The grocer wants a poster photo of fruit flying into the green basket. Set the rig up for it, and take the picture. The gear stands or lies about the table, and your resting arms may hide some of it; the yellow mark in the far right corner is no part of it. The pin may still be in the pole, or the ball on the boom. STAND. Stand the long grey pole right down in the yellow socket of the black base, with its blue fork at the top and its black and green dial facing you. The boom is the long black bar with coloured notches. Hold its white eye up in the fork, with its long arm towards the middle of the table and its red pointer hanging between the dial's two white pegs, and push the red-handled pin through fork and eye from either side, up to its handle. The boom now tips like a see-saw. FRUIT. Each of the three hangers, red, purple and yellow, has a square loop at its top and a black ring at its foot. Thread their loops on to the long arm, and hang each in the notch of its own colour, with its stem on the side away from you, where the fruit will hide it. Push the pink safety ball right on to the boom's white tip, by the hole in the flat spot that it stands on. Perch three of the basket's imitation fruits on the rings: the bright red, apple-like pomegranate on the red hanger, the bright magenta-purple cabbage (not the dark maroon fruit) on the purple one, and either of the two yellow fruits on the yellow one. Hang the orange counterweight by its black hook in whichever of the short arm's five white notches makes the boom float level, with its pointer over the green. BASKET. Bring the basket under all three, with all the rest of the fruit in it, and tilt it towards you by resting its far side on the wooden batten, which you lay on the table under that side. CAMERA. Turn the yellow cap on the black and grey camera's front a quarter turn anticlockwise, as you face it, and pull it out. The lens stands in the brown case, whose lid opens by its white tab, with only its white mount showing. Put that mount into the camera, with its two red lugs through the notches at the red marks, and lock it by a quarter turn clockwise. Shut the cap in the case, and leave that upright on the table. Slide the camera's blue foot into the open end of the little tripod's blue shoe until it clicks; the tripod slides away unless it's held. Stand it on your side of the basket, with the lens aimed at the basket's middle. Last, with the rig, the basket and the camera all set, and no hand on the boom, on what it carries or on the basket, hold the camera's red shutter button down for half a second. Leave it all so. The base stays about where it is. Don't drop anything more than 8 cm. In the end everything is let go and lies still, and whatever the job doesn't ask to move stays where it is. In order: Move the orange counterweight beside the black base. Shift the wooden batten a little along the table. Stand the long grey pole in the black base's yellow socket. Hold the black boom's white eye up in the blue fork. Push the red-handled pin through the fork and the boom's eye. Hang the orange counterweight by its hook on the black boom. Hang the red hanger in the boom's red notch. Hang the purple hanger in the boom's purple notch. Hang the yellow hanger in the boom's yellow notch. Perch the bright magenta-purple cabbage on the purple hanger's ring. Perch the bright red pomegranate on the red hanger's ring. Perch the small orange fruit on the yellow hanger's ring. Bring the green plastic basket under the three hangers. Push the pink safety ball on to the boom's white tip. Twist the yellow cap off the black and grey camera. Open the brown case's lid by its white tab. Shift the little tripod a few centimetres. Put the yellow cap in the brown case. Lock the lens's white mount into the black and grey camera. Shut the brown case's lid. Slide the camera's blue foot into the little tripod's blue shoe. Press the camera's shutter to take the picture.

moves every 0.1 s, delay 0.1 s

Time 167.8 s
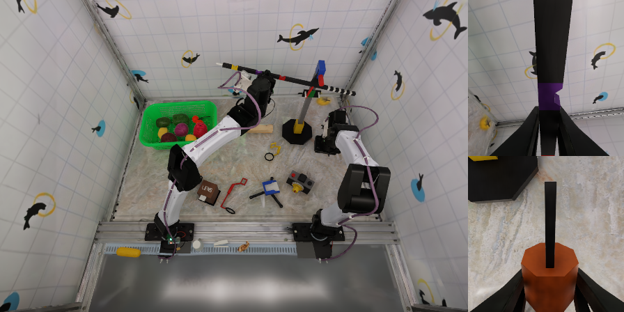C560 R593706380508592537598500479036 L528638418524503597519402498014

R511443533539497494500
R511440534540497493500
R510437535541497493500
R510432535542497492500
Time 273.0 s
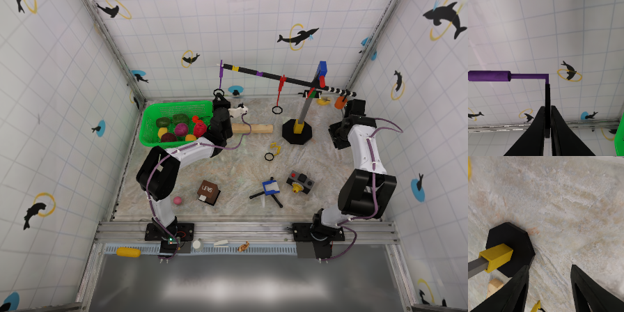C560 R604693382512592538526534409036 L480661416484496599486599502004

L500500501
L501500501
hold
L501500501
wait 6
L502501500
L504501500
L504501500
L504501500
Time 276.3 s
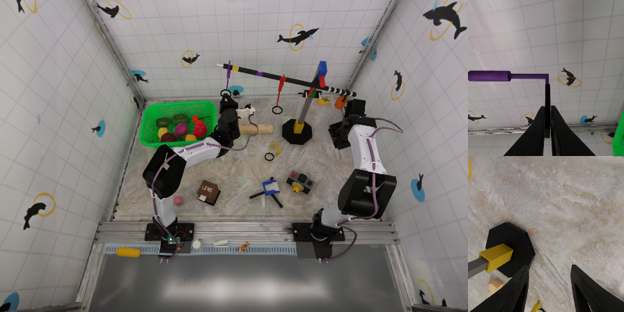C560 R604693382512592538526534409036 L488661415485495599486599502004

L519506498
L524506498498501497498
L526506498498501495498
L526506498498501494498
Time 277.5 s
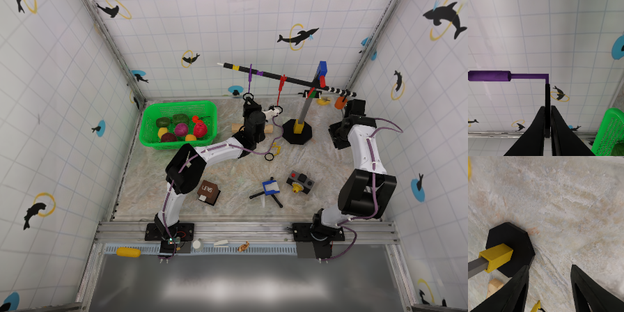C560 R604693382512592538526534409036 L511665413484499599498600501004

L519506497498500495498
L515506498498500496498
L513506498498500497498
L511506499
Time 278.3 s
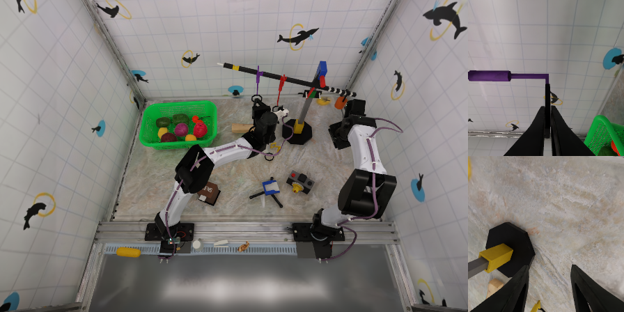C560 R604693382512592538526534409036 L519666412484500599503600500004

L502513500
L502513501
L501513501
L500511501
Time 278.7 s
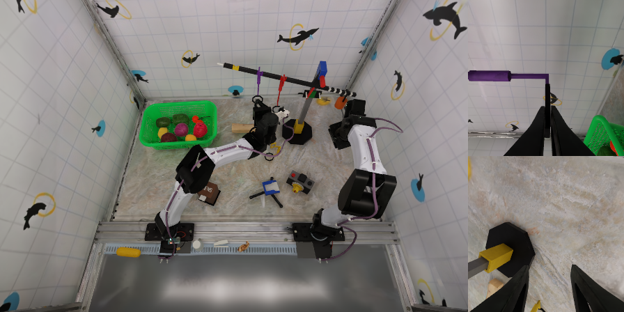C560 R604693382512592538526534409036 L520668412484501599502600500004

L500509500
L500508500
L500508500
L500508500
L500507500
L500506500
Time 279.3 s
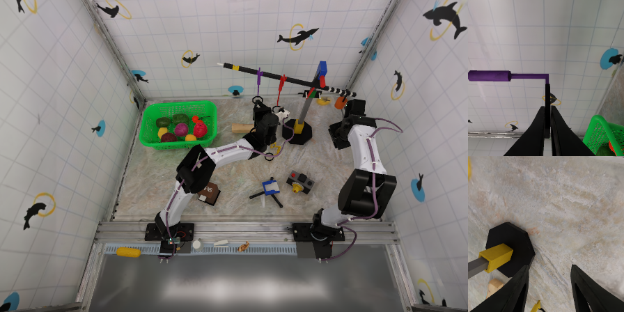C560 R604693382512592538526534409036 L520668412483501599502600500004

L500505500
L500505500
L499504500
L499505500
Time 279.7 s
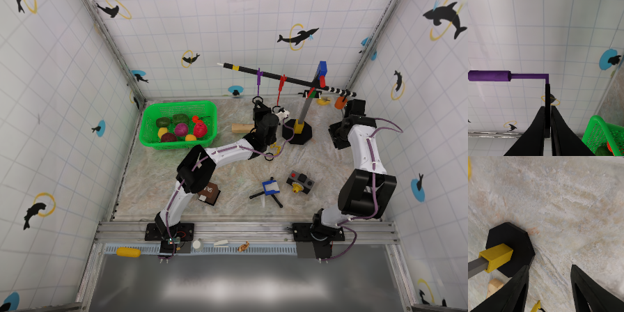C560 R604693382512592538526534409036 L520669412483501599503600500004

L499504500
L499503500
hold
hold
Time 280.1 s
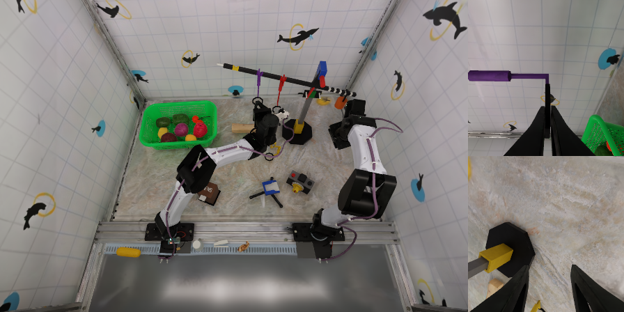C560 R604693382512592538526534409036 L520670412483501599503600499004

hold
hold
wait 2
L500499500500500499540
L500499500500500499540
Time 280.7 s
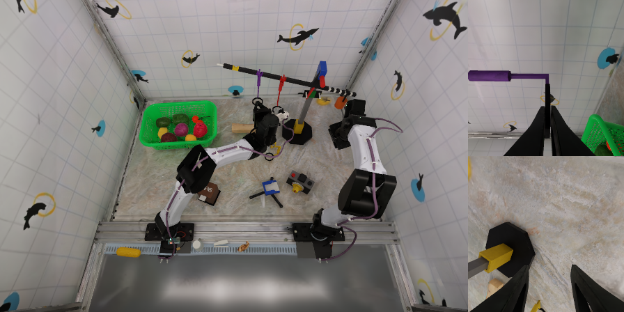C560 R604693382512592538526534409036 L520670412483502599502600498010

L500499500501500499526
hold
hold
hold
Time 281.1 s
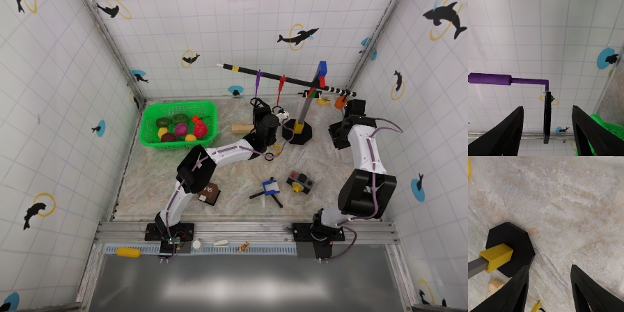C560 R604693382512592538526534409036 L520670412483502599502600498042

L500497499
L500496498
L501497494
L501497491
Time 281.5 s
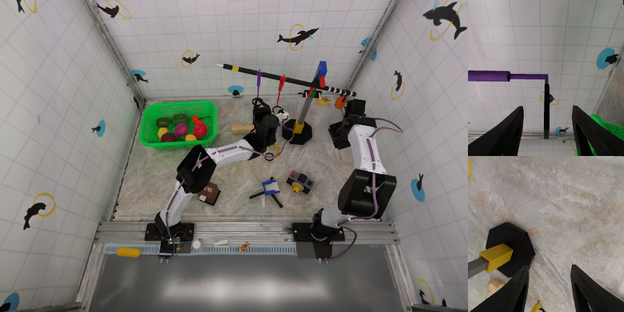C560 R604693382512592538526534409036 L520670412483502599503600498042

L503496483
L504492478
L502487472
L500479468502500496500
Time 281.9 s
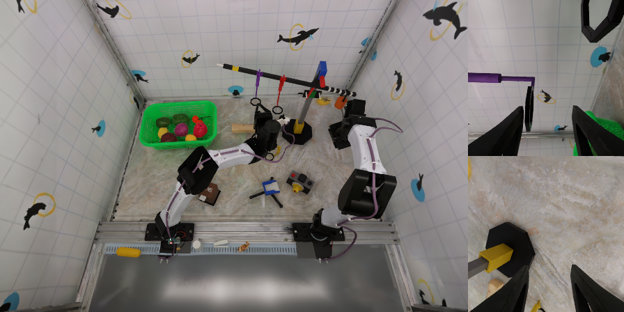C560 R604693382512592538526534409036 L522676407484503599499600496042

L488470472501501493500
L478462478501502490500
L466458488499505486500
L461460496497509484500
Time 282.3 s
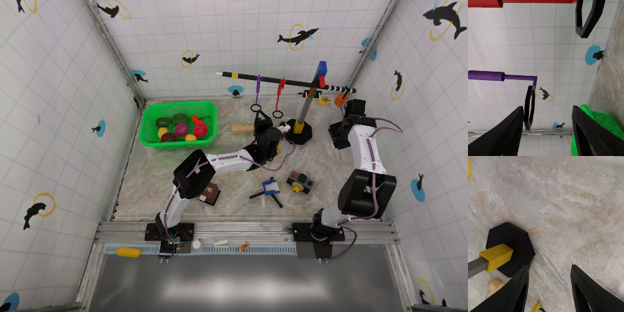C560 R604693382512592538526534409036 L520674400485505599502600496042

L464467501494514482500
L467473504492517481500
L478478499491520480500
L489483493490523480500
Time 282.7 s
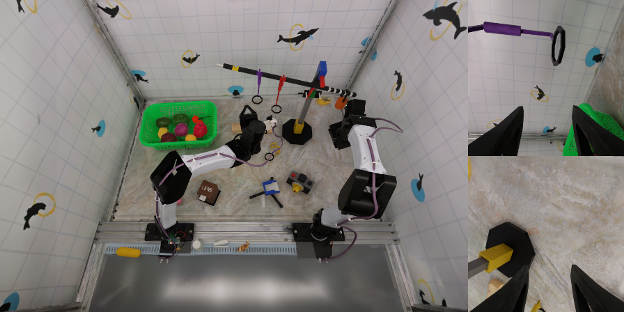C560 R604693382512592538526534409036 L507667400496511599516598490042

L498484486491524480500
L501482482491524479500
L501478478494523478500
L501473476495523476500
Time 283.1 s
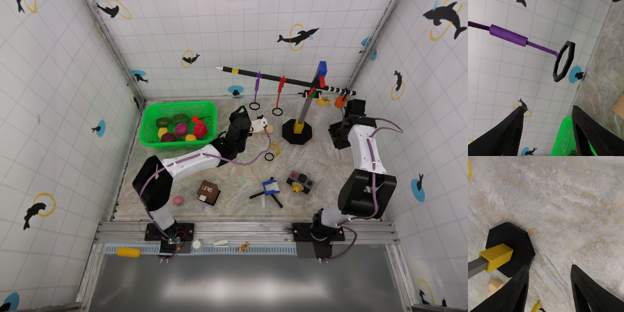C560 R604693382512592538525534409036 L505666398518520596528593476042

L502469474498522475500
L503466474500522474500
L505464474502521472500
L506460475503521471500
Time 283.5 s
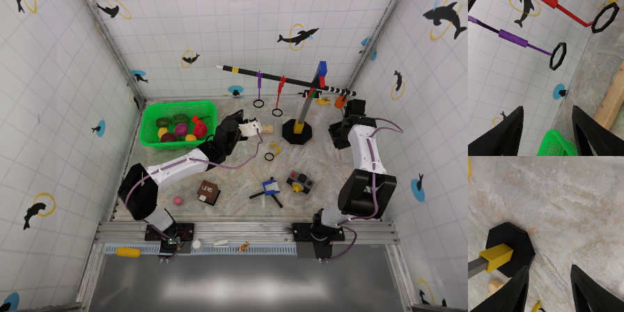C560 R604693382512592538525534409036 L504665391541520589541583462042

L508458477504520469500
L509457478505520469500
L511463481505520469500
L513467483504520469500
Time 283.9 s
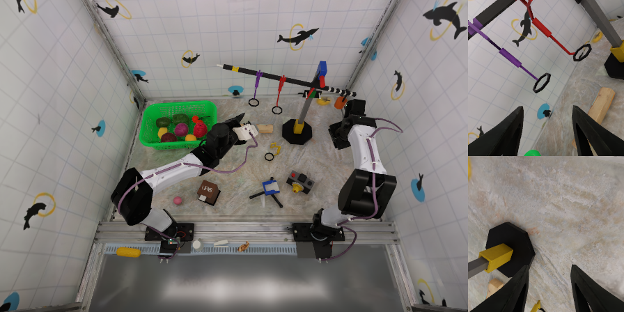C560 R604693382512592538525534409036 L507665386558511581551572453042

L517475486502520470500
L521483490501521471500
L525500495497521474500
L526512497494521477500
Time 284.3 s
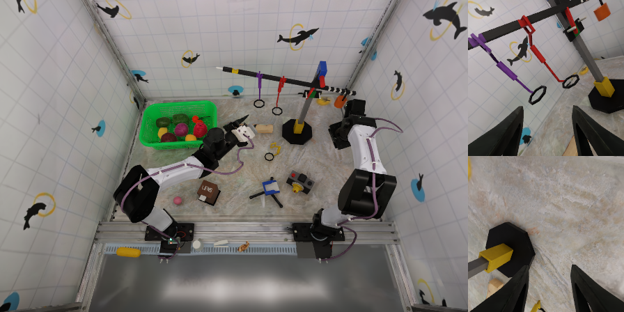C560 R604693382512592538525534409036 L512665384570499572558559444042

L519504496496517482500
L517501496497515483500
L516502497496515484500
L514505499496513486500
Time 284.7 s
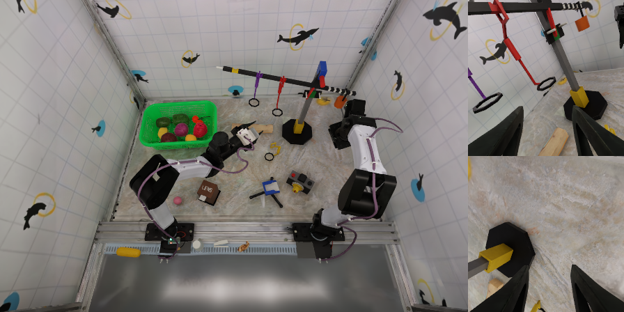C560 R604693382512592538525534409036 L519675385579496561557544431042

L515513501494513488500
L515512501495513488500
L512504501497511489500
L512504502497511490500
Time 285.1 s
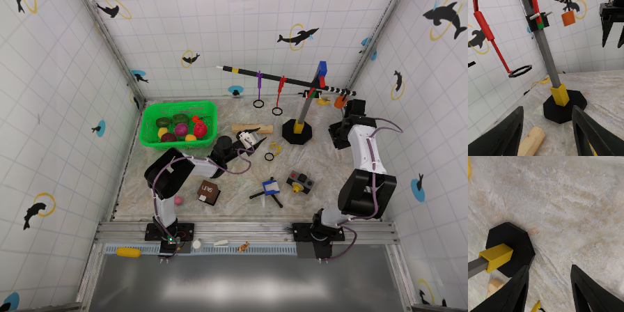C560 R604693382512592538525534409036 L524688385584497554552532421042

L513502502497511490500
L514508503496511490500
L513517502494511491500
L511521501493511492500
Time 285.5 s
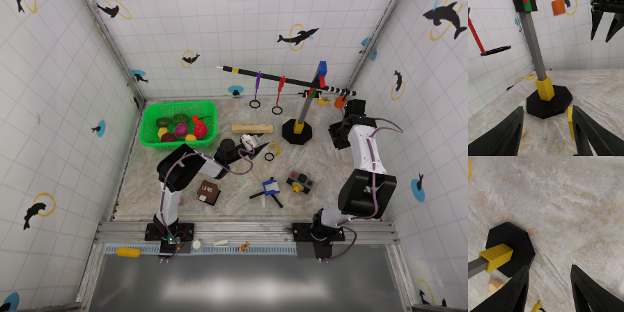C560 R604693382512592538525534409036 L528698385588499547546522414042

L510520500493510492500
L507505501497508492500
L507502501498507492500
L507501501498507493500
